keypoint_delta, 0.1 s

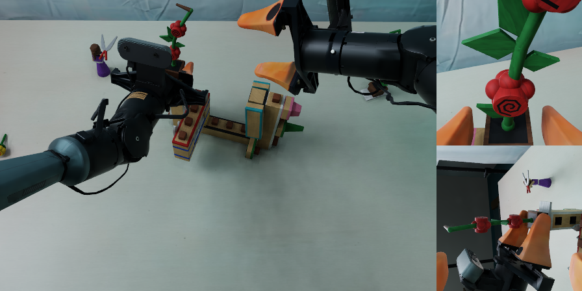R 70 418 400, -83 37 42, 36 93 -10, 94. L -68 519 446, 25 34 91, 96 0 -27, 53. Camera 706, 2 88 48, 100 -2 0

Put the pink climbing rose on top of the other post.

R515482516512512520499501489 L494494480496501501504501498
